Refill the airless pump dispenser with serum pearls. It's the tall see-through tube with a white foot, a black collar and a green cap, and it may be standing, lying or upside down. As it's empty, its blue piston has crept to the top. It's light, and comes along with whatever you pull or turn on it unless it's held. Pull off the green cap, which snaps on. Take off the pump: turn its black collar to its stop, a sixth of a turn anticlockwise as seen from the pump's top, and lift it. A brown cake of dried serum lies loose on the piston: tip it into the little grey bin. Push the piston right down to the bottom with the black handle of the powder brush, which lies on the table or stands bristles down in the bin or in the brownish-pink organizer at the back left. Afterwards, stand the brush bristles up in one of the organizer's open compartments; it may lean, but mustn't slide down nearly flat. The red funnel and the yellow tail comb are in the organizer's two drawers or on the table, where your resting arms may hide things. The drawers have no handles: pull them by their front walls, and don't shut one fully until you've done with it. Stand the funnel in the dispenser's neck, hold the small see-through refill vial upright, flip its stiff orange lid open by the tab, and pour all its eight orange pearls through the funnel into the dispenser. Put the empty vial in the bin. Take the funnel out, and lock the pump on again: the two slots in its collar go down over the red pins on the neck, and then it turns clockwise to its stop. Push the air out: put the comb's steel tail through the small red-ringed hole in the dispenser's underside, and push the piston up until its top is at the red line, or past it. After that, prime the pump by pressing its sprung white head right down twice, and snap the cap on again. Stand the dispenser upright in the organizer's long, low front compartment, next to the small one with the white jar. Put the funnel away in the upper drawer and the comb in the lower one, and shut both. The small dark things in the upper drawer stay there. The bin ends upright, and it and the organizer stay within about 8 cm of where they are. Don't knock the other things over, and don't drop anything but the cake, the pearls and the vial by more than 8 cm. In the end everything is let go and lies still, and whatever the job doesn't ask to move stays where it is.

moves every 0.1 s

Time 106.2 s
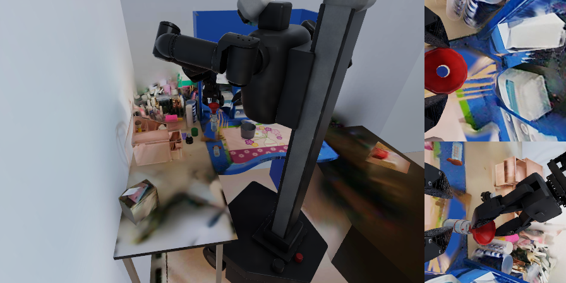C536 R526649552419557487484500599042e659585547 L500658561510587549598500480066e455552473

L501508499
L501506499e498510497
L501506499e498511497
L501506500
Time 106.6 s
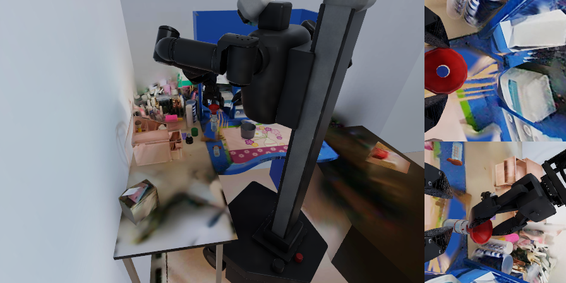C536 R526649552419558487484500599042e659585547 L500661561510587549598500480066e455555473

L501505500
L500506500
L500507500
L501507499
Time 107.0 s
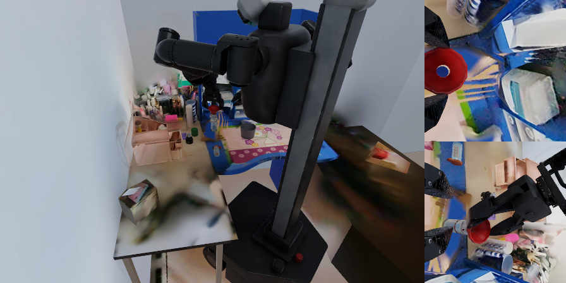C536 R526649552419558487484500599042e659585547 L500663561510587549598500480066e455557473

L502504499e499507498
L502502499e499506498
hold
hold
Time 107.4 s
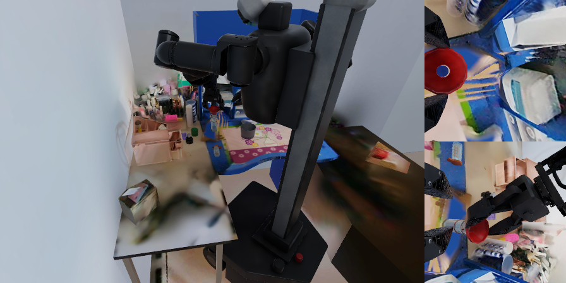C536 R526649552419558487484500599042e659585547 L501663561510587549598500480066e455559472

hold
L500500500500500500520
L500500500500500500520
L500500500500500500518
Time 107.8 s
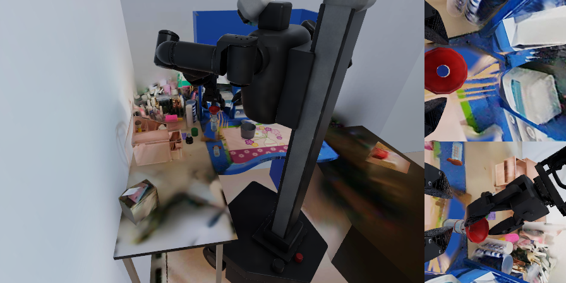C536 R526649552419558487484500599042e659585547 L501663561510587549598500480079e455559472

L500500500500500500509
hold
hold
hold
hold
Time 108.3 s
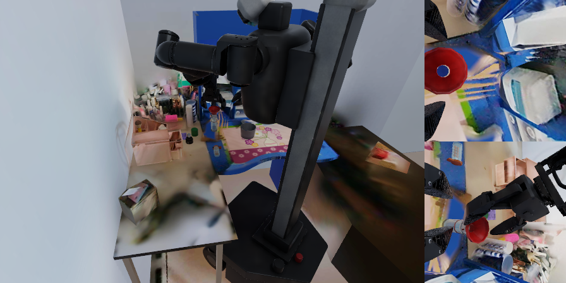C536 R526649552419558487484500599042e658587547 L501663561510587549598500480085e454558471

R495509487490506492511 L499481495
R489517473479512484511 L498463491
R479511465478513484508 L486461477509502497500
R476508469480514485500 L476471461516503495500e469506414
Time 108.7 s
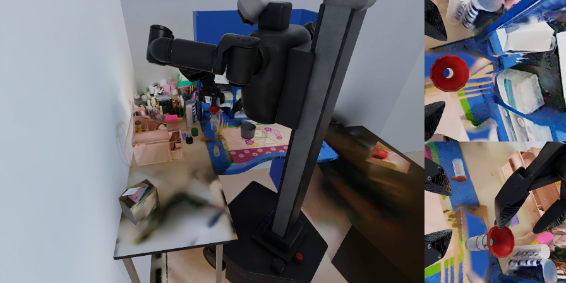C536 R525658541433573483506528596052e647602548 L497651555513582556597500478085e450554458

R475509470481516484500e434564489 L470485443516503493500e475518390
R475511471481517483500e440544497 L473486442517504492500
R480518466480519479500e447533496 L470487440517502492500
R481521460479521476500e451528491 L470487440518502492500
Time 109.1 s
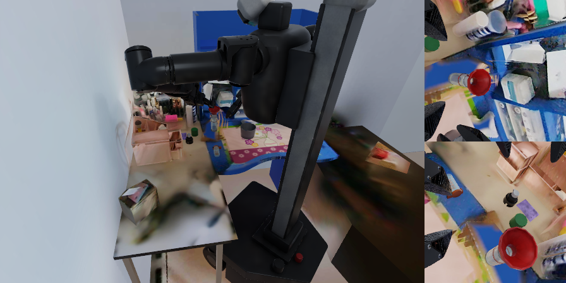C536 R517663532447582481538544581052e627619544 L485643533524562575595499470085e448560414

R482523456480522474500e455524485 L469488441518502493500
R484522455482521475500e459521481 L467489441517501493500
R485519457486519478500 L466491443516500493500
R485518462488520479500 L466492446516500494500
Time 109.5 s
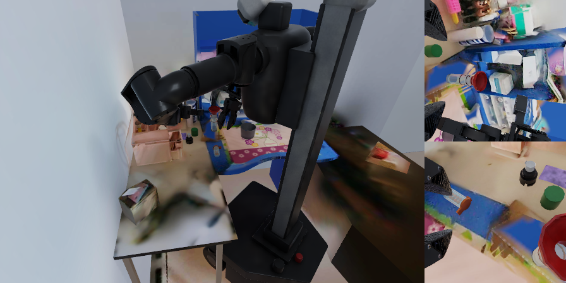C536 R511673516471592474577538551052e611627537 L474636511533536587594499465085e463564385

R484517462490521479500e466499528 L473496456513500496500
R486517466494520478500e455491552 L479499466509500497500
R487518467496519477500e441486552 L491501482504501498500
R488520467497520477500e431485537 L497503494
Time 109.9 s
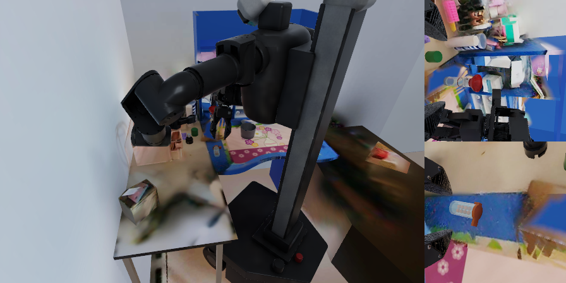C536 R506680503490595469597516520052e595625548 L467635499534525590593500464085e467564381

R491517475500516481500e439487521
R492512482501510486500e452490507
R495505491501503494500
R498500498
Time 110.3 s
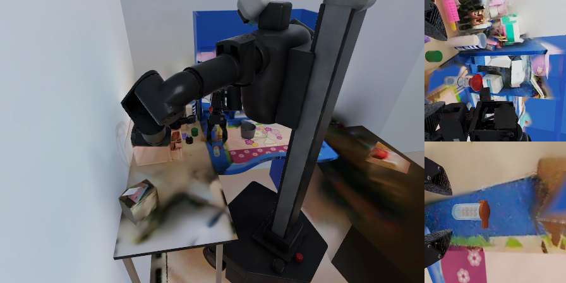C536 R503684497501595470600501507052e579622552 L467635499535525590593500464085e467564381

hold
hold
hold
R498510500
R498522500500500502500
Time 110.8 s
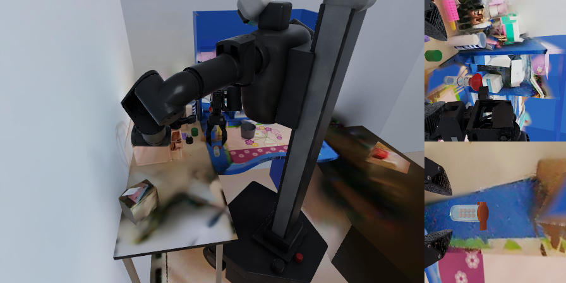C536 R502686497500596470600502507052e579622552 L467635499535525590593500464085e467564381

R501526497
R504524494e496496506
R502519492e491494508
R501516497
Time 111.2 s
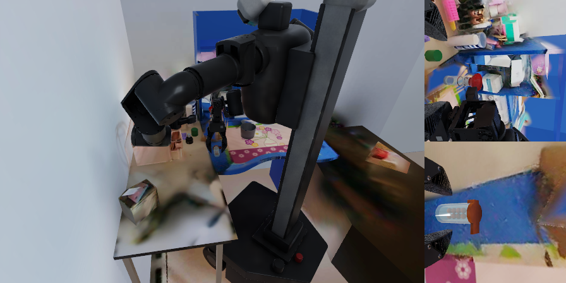C536 R503695495500595470600502506052e578621553 L467635499535525590593500464085e467564381

R501510498500500500460
R501503498499500500460
R502501498499500499460
R501501499500500499471
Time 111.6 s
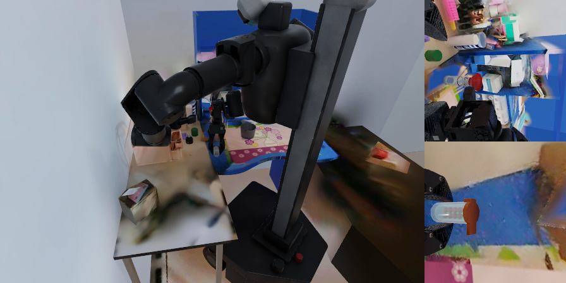C536 R503697495500595470600502506030e578621552 L467635499535525590593500464085e467564381

R501501499500500500471
R501501499500500500471
hold
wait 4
R501484500498495503490 L520516504502513499460
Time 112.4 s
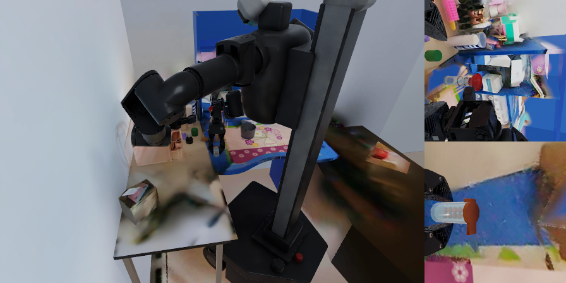C536 R503696495500595470600503508030e579621554 L468635500538524589592500461083e465566385

R500466500497490506490 L540531509504527497460
R496468504495482513490 L546542509503531496460
R493479505493475519490e512479537 L542541507503528496460
R497487510494474520490e513477536 L533532505502521497460
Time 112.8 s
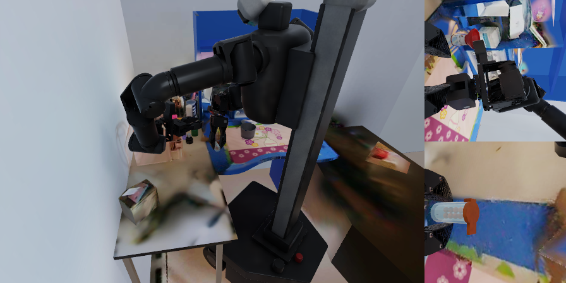C536 R503686494491591460590525535030e583616564 L485648503571515569570499428032e451576410

R496486510495474522490 L523523505502514498462
R496488509496476522490 L510512503502507499475e502517514
R496489510497476523490 L503505501500502500491
R496488509499476524490 L498501501
